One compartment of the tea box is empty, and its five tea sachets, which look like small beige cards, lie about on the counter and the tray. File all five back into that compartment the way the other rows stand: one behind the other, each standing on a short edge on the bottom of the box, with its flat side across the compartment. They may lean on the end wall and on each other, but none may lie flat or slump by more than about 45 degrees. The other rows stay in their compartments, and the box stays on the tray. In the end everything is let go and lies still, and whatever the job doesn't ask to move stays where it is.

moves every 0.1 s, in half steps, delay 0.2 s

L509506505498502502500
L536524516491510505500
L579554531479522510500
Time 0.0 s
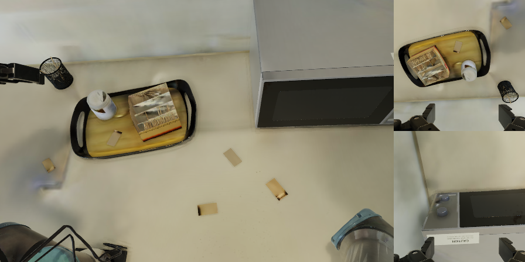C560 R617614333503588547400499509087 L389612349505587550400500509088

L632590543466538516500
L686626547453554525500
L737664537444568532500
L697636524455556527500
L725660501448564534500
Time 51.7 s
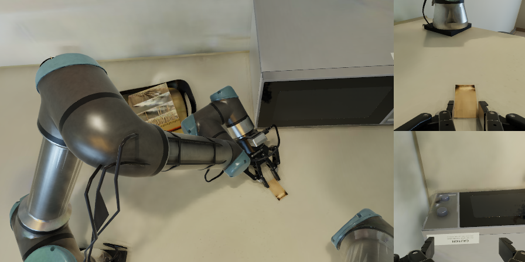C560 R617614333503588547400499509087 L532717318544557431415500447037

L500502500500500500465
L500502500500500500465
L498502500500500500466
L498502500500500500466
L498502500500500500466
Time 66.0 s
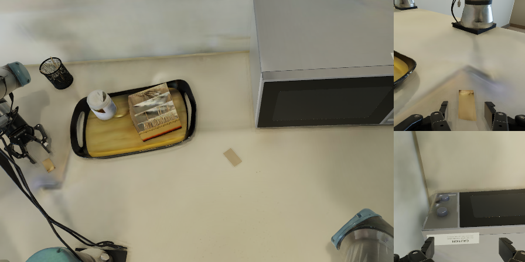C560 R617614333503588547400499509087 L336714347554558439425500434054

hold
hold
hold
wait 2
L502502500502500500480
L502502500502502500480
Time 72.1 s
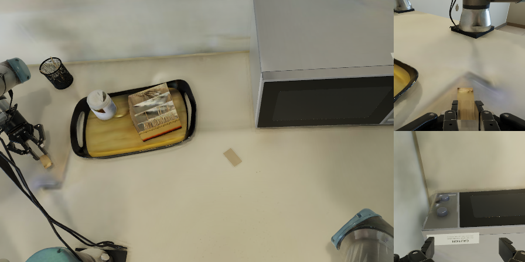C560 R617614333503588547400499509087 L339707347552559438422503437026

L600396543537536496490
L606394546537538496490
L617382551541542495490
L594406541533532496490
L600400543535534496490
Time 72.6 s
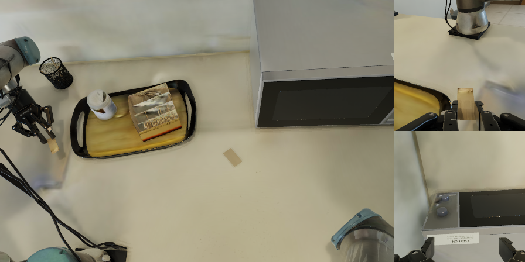C560 R617614333503588547400499509087 L355691354541570442412515456026

L573428530527524497490
L552448522518518498490
L531468513512510499490
L515482506506506499490
L508488503
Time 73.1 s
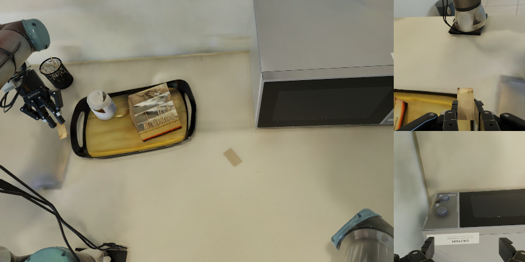C560 R617614333503588547400499509087 L367678360534578447406522473026

L504492502
L502494500
hold
hold
hold
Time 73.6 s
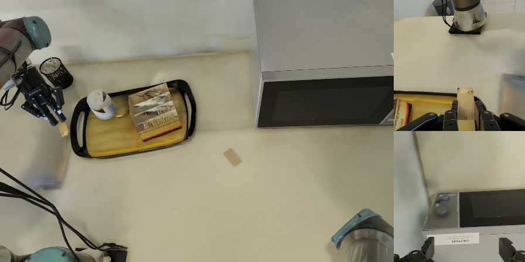C560 R617614333503588547400499509087 L369677360533579448406523475026

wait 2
L503504506502502500490
L516512520510510499490
L540522541523524496490
L567532564537540492490
L599540586549558489490
L631542603562574487490
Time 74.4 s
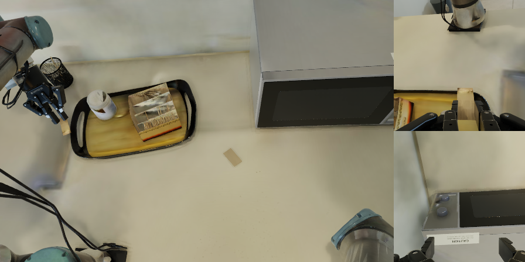C560 R617614333503588547400499509087 L371677363532581450405525480026

L662540617570586484490
L690534620579596481490
L714526619583604479490
L731514608583608479490
L739502593583608481490
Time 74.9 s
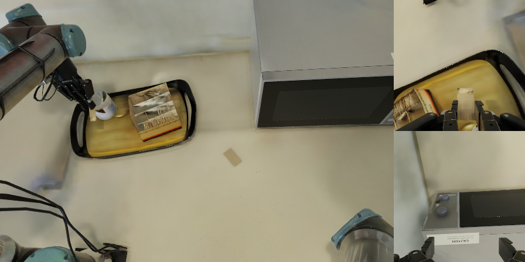C560 R617614333503588547400499509087 L391683378522592468408531526026

L737490573579602481490
L725482553572594482490
L703476537564584485490
L671476521554568488490
L628480510539550490490
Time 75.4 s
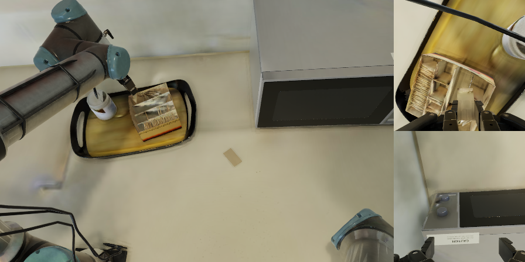C560 R617614333503588547400499509087 L425683392523597497441517579026

L582486503527532495490
L546492501515520496490
L524496499508510499490
L510500499504506498490
L506502499
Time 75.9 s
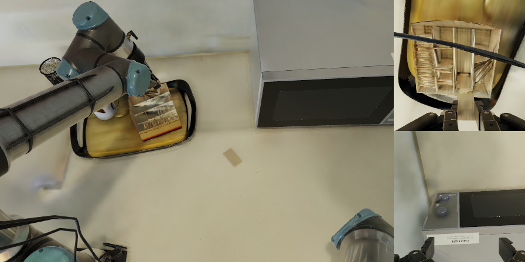C560 R617614333503588547400499509087 L444680395528595510463502593026

hold
hold
hold
hold
hold
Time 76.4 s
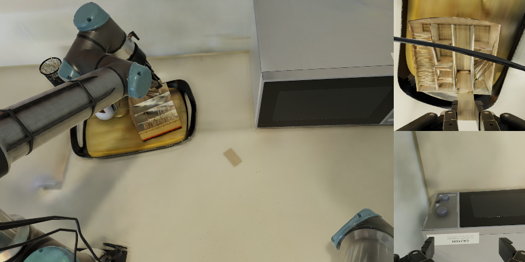C560 R617614333503588547400499509087 L445680395529595511465500594026

hold
L498512500
L500524500
L500536500
L500542500
L500546500
L500548500
L500550500
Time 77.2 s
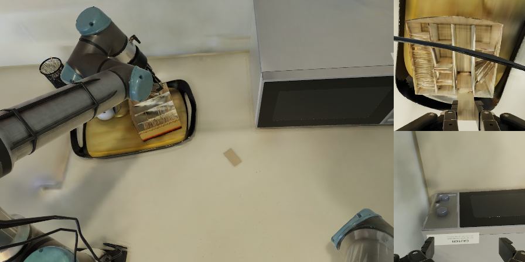C560 R617614333503588547400499509087 L445684395529595511465500594026

L500550500
L500552500
L500552500
L500542500
L500540500
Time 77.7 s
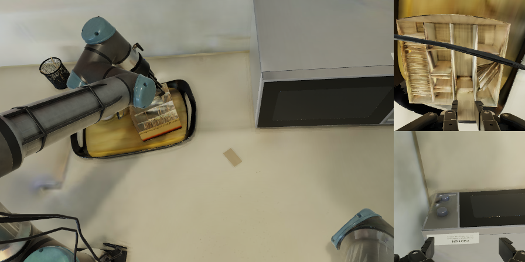C560 R617614333503588547400499509087 L445691394529595511465500594026

L500536500
L500532500
L500530500
L500524500
L500520500
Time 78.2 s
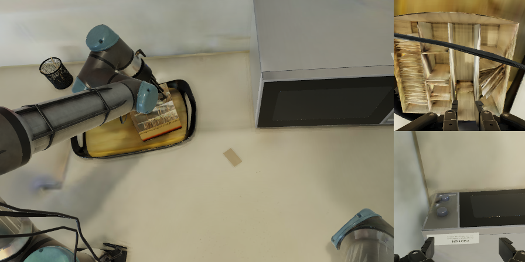C560 R617614333503588547400499509087 L445697394529595511465500594026

L500514500500498502514
L498510500500498502511
L498506500500498502511
L498504500500500500511
L500502500500500500510
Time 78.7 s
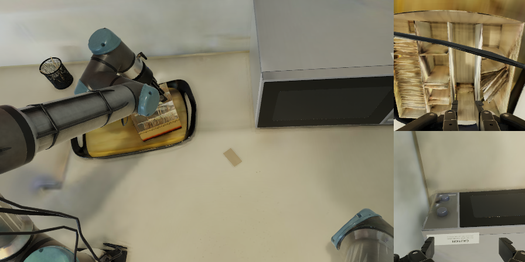C560 R617614333503588547400499509087 L445699394529595511464500593027

L500500500
L500470500
L500442500
L525410477496510514517
L552384451497520526517
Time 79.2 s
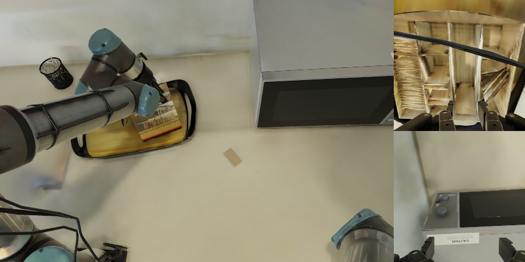C560 R617614333503588547400499509087 L445699394529595511464500593037

L574372428496530538517
L590364412495536546517
L573394428496528538508
L550424449497520526500
L527454471498512516500
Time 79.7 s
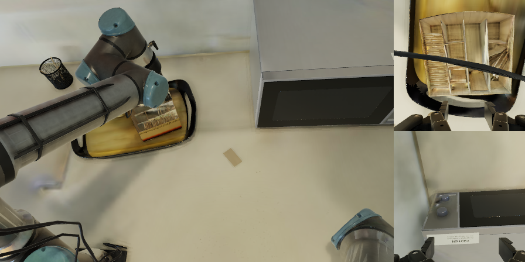C560 R617614333503588547400499509087 L453683387516599506474498597054

L514474485499506508500
L507484495
L504490498
L502492500
L500496500
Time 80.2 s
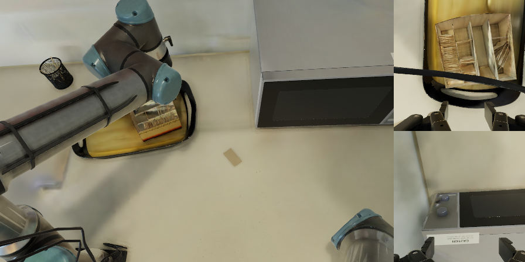C560 R617614333503588547400499509087 L457676382507600504481498598054

hold
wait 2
L507512495500502504500
L526538481500512514500
L553576456498526532500
L585616427500544554500
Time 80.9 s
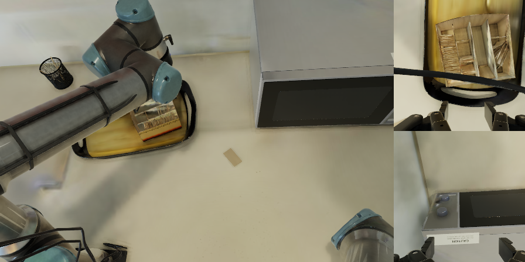C560 R617614333503588547400499509087 L458675382507600504482497598054

L610646398504562575500
L631660374512580592500
L643658355521596601500
L612618384519578581500
L618604380527586580500
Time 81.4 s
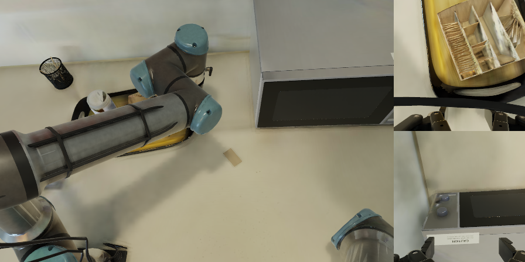C560 R617614333503588547400499509087 L471692371479598507507494600054

L624588377534592578500
L635580368539600579500
L640568367542602575500
L628552378539592565500
L601538403531574548500
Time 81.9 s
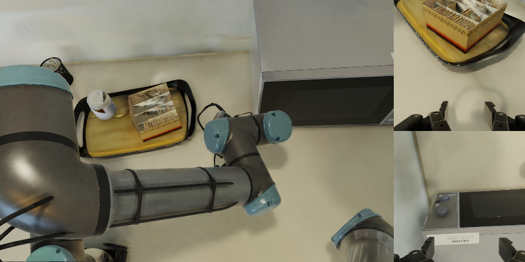C560 R617614333503588547400499509087 L490708352450578538555494583054

L568524433521550530500
L539514460512530519500
L519508478507516511500
L507506489503508506500
L503504494
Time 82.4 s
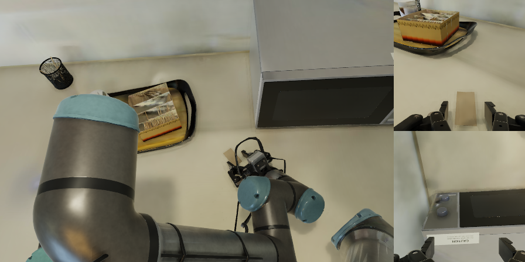C560 R617614333503588547400499509087 L505713338453559566581499559054

L500504498
hold
hold
hold
hold
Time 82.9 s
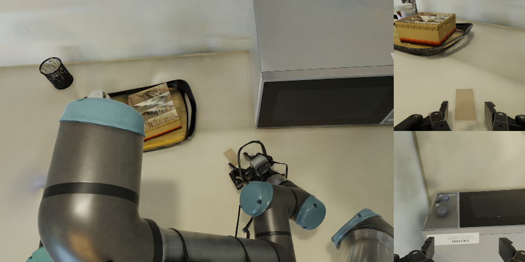C560 R617614333503588547400499509087 L505714337454557568582500557054

hold
L500502502498498500485
L498504502500498500485
L498506502500500500485
L500506502
L502508502500500498493
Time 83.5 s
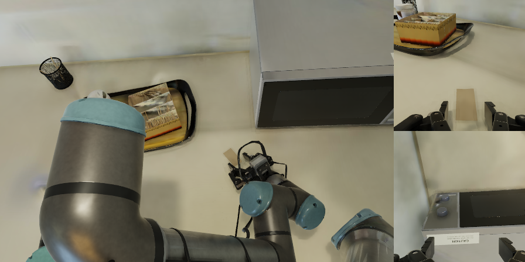C560 R617614333503588547400499509087 L505714338453557567582501557050

L500508502
L500508502
L500508502
L500508502
L500508502
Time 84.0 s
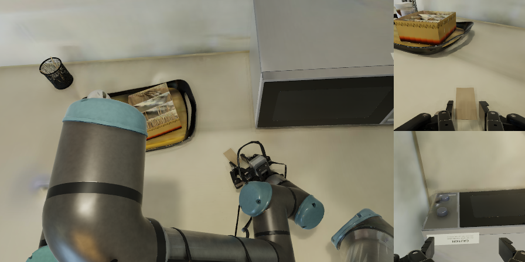C560 R617614333503588547400499509087 L505715338453557567582500557039

L500508502
L500508502
L500508502
L500506500
L500504500
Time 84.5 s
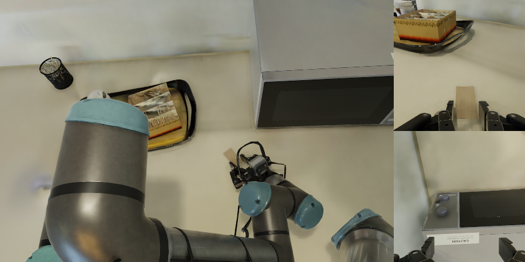C560 R617614333503588547400499509087 L505717338453557567582500557039

hold
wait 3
L502500500500500500494
L502500500500500500494
L502500500500500500494
hold
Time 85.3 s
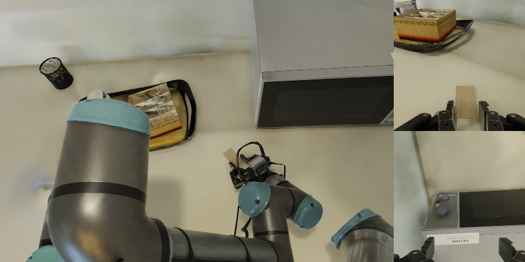C560 R617614333503588547400499509087 L505717338453557567582500557039

L500494498500500500465
L498488496500500500468
L500490496500500500468
L500490496500500498468
L502492496500500498469
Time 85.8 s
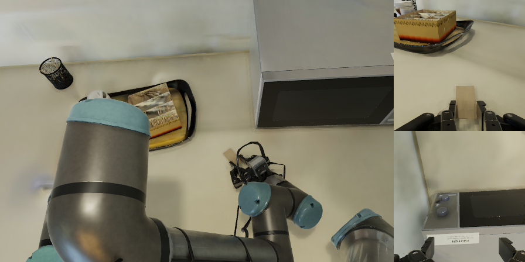C560 R617614333503588547400499509087 L504717338453557568582500557032

L502494498500500498469
L502496498500500500469
L502496498
hold
hold
hold
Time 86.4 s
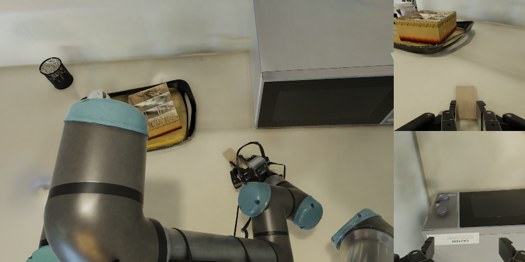C560 R617614333503588547400499509087 L504716338453557568582500557032

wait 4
L500494500
L498488500
L498464500
L500444500
L477416522495488491490
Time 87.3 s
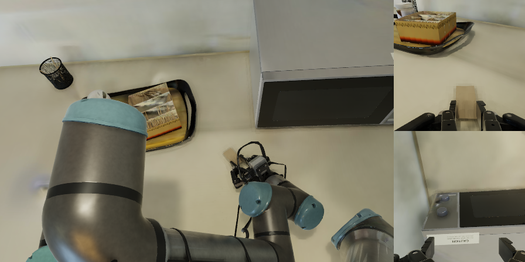C560 R617614333503588547400499509087 L505715338453557568582500557032

L455396541488474483490
L433382561483462474490
L418374571479454470490
L411370579477450467490
L407368580478448465490
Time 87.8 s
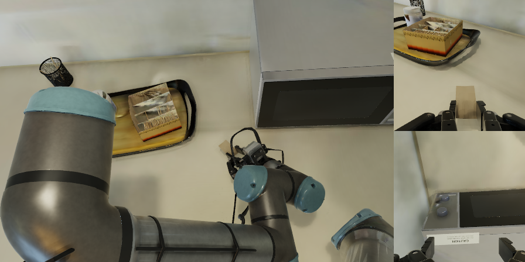C560 R617614333503588547400499509087 L501702342451562561577498564032

L429400562483460474490
L429400562483458474490
L426396564483458472490
L420386570481454470490
L413376577479450468490
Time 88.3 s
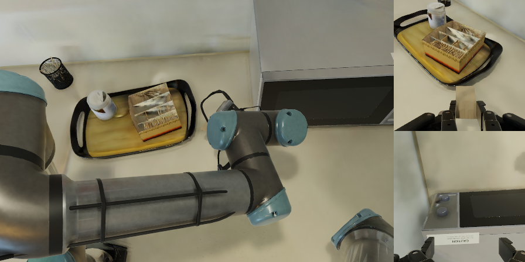C560 R617614333503588547400499509087 L489685352450576542559495581032

L431402559483460474490
L451432541488472483490
L471462523493484489490
L485482512496492496490
L493492505
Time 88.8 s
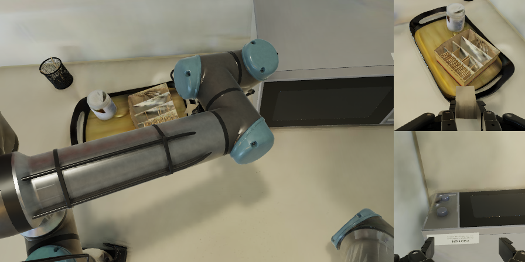C560 R617614333503588547400499509087 L478670362454585524539496592032

L496496504
hold
hold
hold
hold
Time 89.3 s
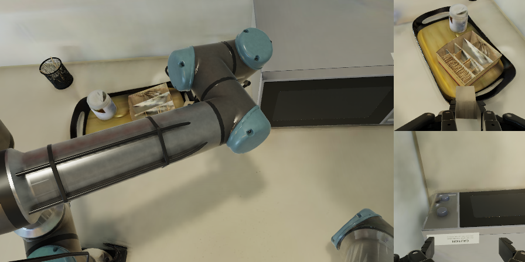C560 R617614333503588547400499509087 L477668363455586521536496593032

hold
L498508504500498496490
L484522514497486488490
L466544534493470471490
L443562556489452454490
L423574580487436436490
L406576600487426422490
L394566617490420412490
L383550626496422407490
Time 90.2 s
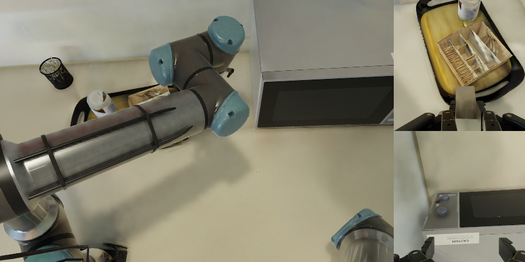C560 R617614333503588547400499509087 L471675369467594511519495598032

L377528625502426408490
L378508617508434414490
L388494598510446427490
L409488572510460445490
L438488547508474465490
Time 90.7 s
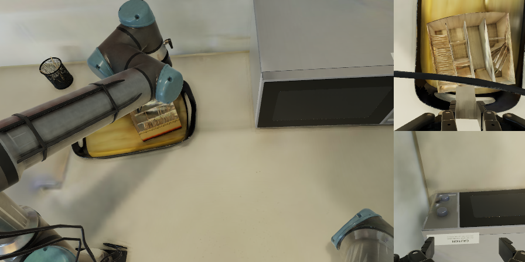C560 R617614333503588547400499509087 L454682387511599504478499597032

L463492526504486480490
L480496514503492490490
L489498505
L496500502
hold
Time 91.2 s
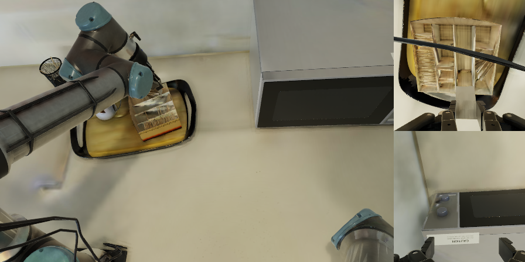C560 R617614333503588547400499509087 L445680394528595510464500593032

hold
hold
hold
hold
L500512500
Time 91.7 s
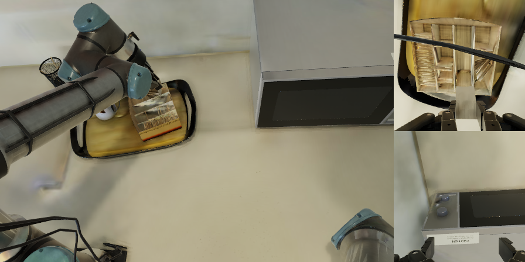C560 R617614333503588547400499509087 L444680394529595511463500593032

L500524500
L500536500
L500544500
L500548500
L500550500
L500552500
L500552500
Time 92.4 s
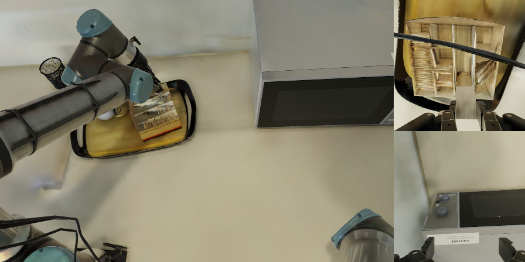C560 R617614333503588547400499509087 L444685394529595511463500593032

L500552500
L500554500
L500544500
L500540500
L500538500
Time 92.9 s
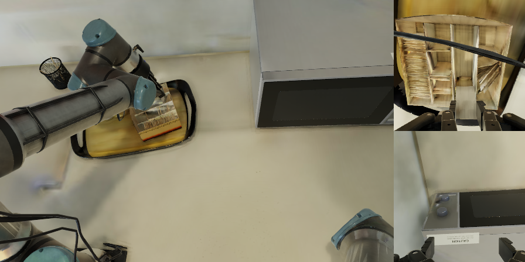C560 R617614333503588547400499509087 L444692394529595511463500593032

L500534500
L500532500
L500526500
L500520500
L500514500500502500514
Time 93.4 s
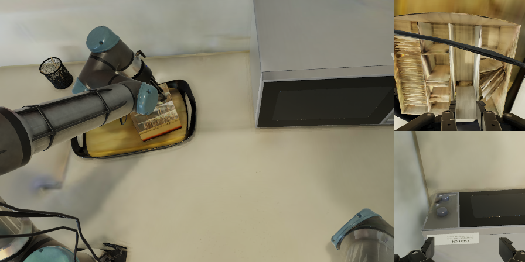C560 R617614333503588547400499509087 L444697394529595511463500593032

L500510500500502500511
L500508500500502500511
L500506500498500500511
L500504500498500500511
L500500500
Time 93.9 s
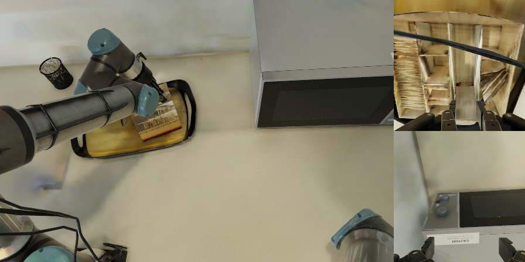C560 R617614333503588547400499509087 L444699394529595511464500593038

L500470500
L500440500
L500400500500500500540
L500368502502500500540
L500358502502500500540
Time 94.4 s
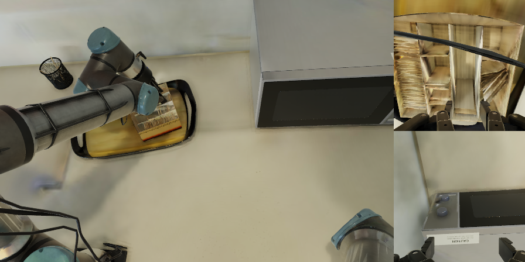C560 R617614333503588547400499509087 L444697394529595510464501593042

L500356500502500500540
L500390500502500500535
L500424500502500500520
L500454500502500500506
L500474500500500500506
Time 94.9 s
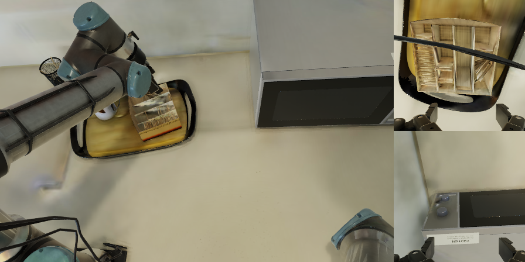C560 R617614333503588547400499509087 L444679394529595510464501593082

L502484500
L502490500
L502492500
L502496500
hold
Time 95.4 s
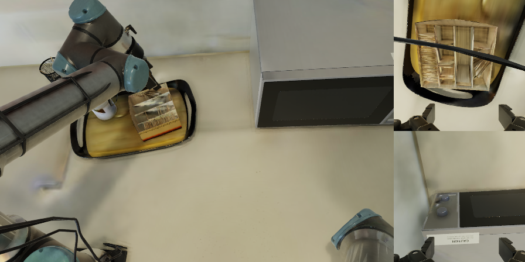C560 R617614333503588547400499509087 L444675394529595510464501593088

hold
hold
hold
hold
hold
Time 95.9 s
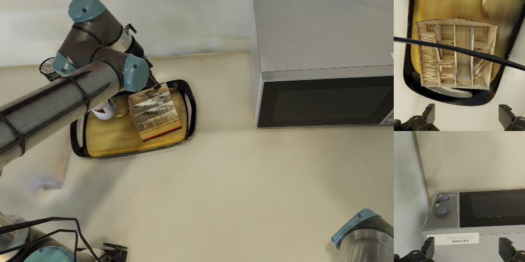C560 R617614333503588547400499509087 L444674394529595510464501593088

hold
hold
hold
hold
hold
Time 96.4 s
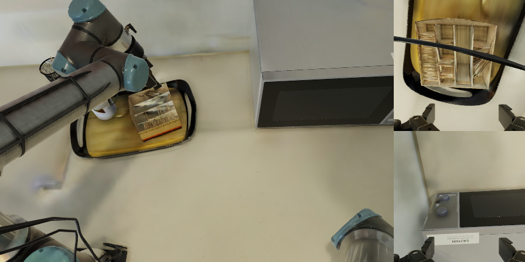C560 R617614333503588547400499509087 L445674394529595510464501593088

hold
hold
hold
hold
hold
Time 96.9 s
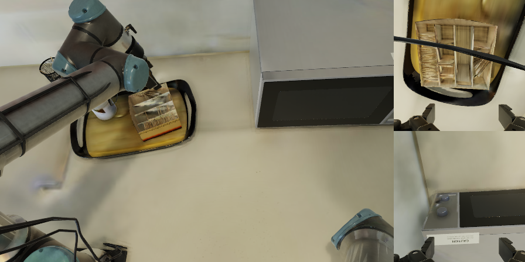C560 R617614333503588547400499509087 L445674394529595510464501593088

done
